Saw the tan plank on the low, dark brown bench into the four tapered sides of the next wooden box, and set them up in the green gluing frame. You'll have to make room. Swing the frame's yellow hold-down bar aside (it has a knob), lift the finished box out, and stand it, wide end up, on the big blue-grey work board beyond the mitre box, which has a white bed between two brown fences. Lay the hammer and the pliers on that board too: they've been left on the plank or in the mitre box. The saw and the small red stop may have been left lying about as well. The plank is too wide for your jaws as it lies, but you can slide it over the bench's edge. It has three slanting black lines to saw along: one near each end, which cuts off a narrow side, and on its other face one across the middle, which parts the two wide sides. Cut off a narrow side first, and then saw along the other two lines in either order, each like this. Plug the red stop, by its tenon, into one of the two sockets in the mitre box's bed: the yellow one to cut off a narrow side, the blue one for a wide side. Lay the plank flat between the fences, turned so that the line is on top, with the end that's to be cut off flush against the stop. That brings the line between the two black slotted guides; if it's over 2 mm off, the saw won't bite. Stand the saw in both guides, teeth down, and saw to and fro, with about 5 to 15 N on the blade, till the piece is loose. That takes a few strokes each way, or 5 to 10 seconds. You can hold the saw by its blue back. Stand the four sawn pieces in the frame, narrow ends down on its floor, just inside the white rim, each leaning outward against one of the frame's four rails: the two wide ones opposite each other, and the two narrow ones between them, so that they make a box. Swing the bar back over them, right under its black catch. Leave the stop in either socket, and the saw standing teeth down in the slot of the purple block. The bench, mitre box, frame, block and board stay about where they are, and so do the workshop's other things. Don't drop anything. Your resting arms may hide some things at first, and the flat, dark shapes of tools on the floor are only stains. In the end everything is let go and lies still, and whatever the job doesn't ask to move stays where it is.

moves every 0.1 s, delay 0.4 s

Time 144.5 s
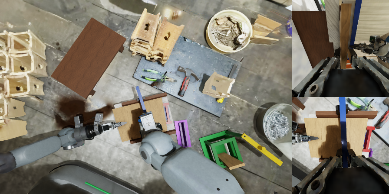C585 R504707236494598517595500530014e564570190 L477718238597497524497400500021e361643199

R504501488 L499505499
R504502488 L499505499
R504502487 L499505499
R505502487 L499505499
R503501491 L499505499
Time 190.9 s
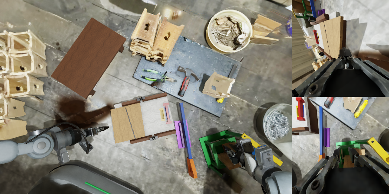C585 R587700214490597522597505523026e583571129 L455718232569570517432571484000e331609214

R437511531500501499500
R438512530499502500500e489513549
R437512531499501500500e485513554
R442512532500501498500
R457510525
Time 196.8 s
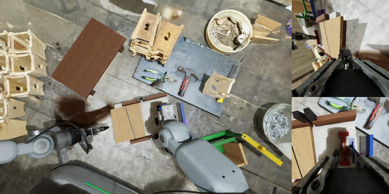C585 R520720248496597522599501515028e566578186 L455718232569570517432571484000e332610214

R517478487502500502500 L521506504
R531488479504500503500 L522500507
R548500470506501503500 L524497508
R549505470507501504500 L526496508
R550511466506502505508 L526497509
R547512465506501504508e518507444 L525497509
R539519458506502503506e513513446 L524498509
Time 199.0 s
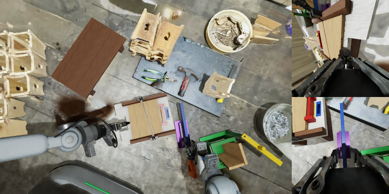C585 R554724214485589542598510515035e582577144 L480721238569571517431571484000e348626217

hold
R499509504
R498517508
R496521510
R497521510
R499513505500500499465
R500505501500500499465
R501501500500501500476
R500500500500500500487
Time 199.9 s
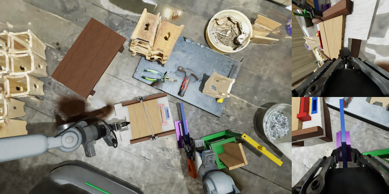C585 R553730217485589542598510515035e581581149 L480720238569570517431571484000e347626217

R500500500500500500487
R500500500500500500487
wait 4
R500493501
R500486501
R499476501
R499471503
R490460504
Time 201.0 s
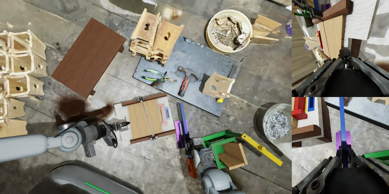C585 R552732218485589542598509515014e580582150 L480720238569570517431571484000e347626217

R482451506501498499490
R471446509502497500490e503481468
R466446510502497500490e502486468
R459454511502496500490
R453461514502495499490
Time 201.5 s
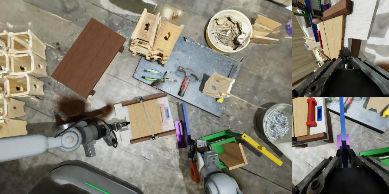C585 R552719217487590541599508515014e582575143 L480720238569570517431571484000e347626217

R446474513501494499490
R440482514501493498490
R436488513501493498490e496516536
R435491511501493498490e494521538
R448493508501494500490
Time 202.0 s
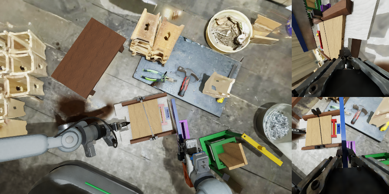C585 R536699222487590542598505520014e583569136 L480720238569570517431571484000e347626217

R461494506501495500490
R483497504
R490497501
R498498500
R498498500
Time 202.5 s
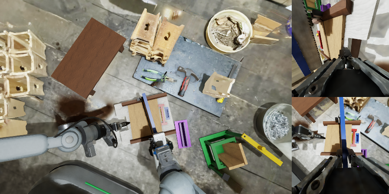C585 R510694228486590542596501529014e581575153 L480720238569570517431571484000e347626217

R498498500
R498498500
R499498501
R499499501
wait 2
R500512501
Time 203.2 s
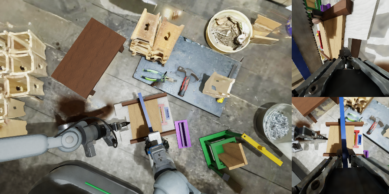C585 R506693228486590542595501531014e580576156 L480720238569570517431571484000e347626217

R500524501
R500529501
R501528502498500500490
R499517507
R498508510e496509507
R497502512e497508506
R497501511
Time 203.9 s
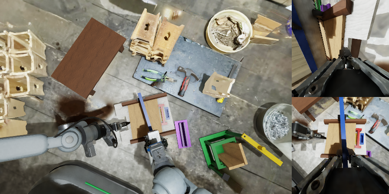C585 R506701229486590542595501531014e579580159 L480720237569570517431571484000e347626217

R497501511
R497502511
R497501511
R497501511
R497502510
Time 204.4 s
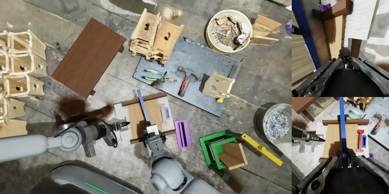C585 R504704234486590541595501531014e577583163 L480720237569570517431571484000e347626217

R497502510
R500503501
R503504492
R504503487
R504502486e505503486
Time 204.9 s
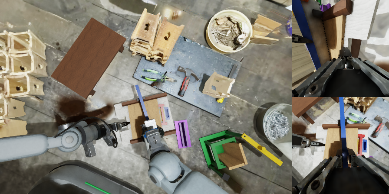C585 R503704239486590541595501531014e576584167 L480720237569570517431571484000e347626217

R504502485e505503485
R504502485
R504502485
R504502485
R503500488
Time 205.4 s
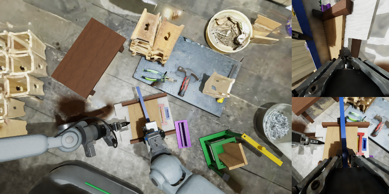C585 R504705236486590542595501531014e576584164 L480720237569570517431571484000e347626217

R502499491
R499499500
R497499507
R496499512
R496499513
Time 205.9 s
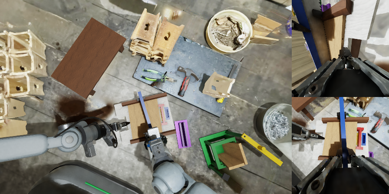C585 R506705231486590541595501531014e578584159 L480720237569570517431571484000e347626217

R496499513
R496499513
R496499513
R496499513
R497500511
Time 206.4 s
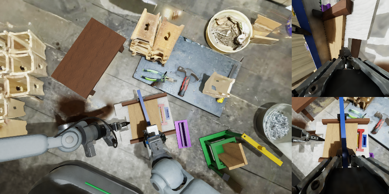C585 R505705234486590541595501531014e577585162 L480720237569570517431571484000e347626217

R497500510
R500501501
R503503494
R504503488
R504502485
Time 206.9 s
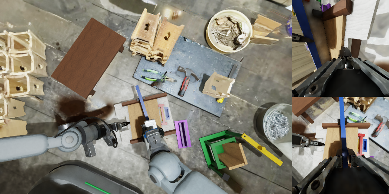C585 R503705239486590541595501531014e576585166 L480720237569570517431571484000e347626217

R504503484
R504503484
R504503484
R505503484
R504501486e504502487
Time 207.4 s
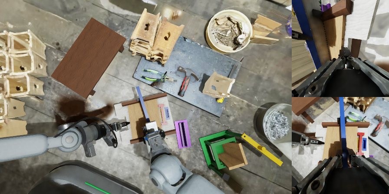C585 R504705236486590542595501531014e577585163 L480720237569570517431571484000e347626217

R503500488e503502488
R501500493
R500500497
hold
hold
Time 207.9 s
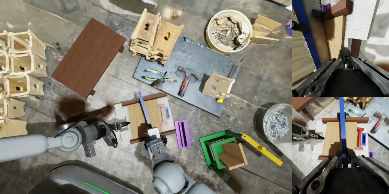C585 R506705230486590541595501531014e578585159 L480720237569570517431571484000e347626217

R498500504
R496499508499500499490
R495499512
R496500512
R496500512
R496499512
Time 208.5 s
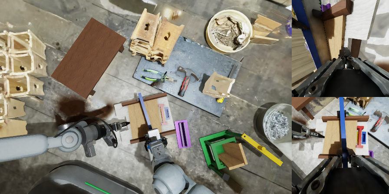C585 R506705229486590541595501531014e578585157 L480720237569570517431571484000e347626217

R496499513
R496500513
R496500513
R496500512
R499502504
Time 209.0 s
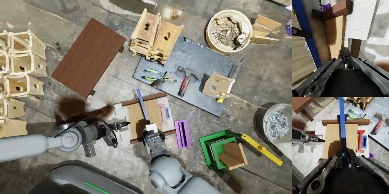C585 R504705235487591540595501530014e577586163 L480720237569570517431571484000e347626217

R501505497
R503504491
R505504487
R505505483
R504505482
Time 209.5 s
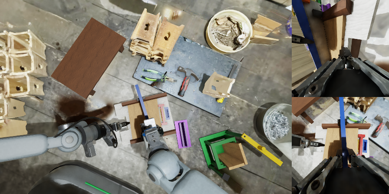C585 R503705239487590540595500531014e575587166 L480720237569570517431571484000e347626217

R505506482
R505506481
R505506481
R505507480
R504507485
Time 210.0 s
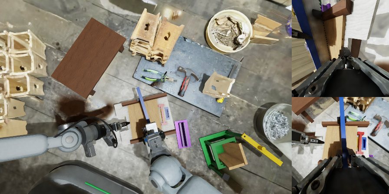C585 R504705235486590542595500531014e577586162 L480720237569570517431571484000e347626217

R501504492
R501504495
R501504495
R501504495
R501504495
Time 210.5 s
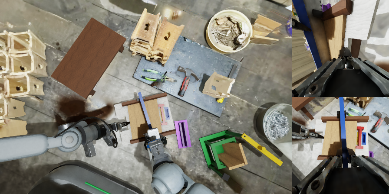C585 R506705230486590542595500531014e578585158 L480720237569570517431571484000e347626217

R501504495
R501504495
R501504495
R501503495
R501503495
R501503496
R501503496
R501503496
R500500499
R499497503498500500490
R498497507
R496497513
R495497516
R495497516
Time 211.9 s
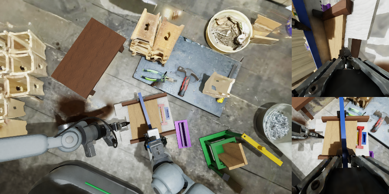C585 R506705230486590541595501530014e578585159 L480720237569570517431571484000e347626217

R495498516
R495497517
R495497517
R495497517
R497500510
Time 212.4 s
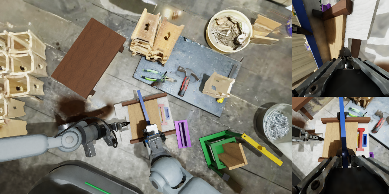C585 R504705233487591539595501530014e577586162 L480720237569570517431571484000e347626217

R499502503e499498504
R502502497e501497499
R503502491
R504502487
R505502485
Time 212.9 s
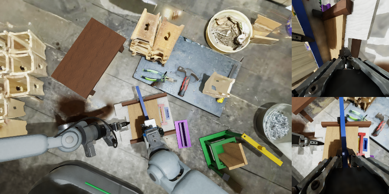C585 R503706238486591539595501531014e575587166 L480720237569570517431571484000e347626217

R505503485
R505503484
R505504483
R505505483
R503505487
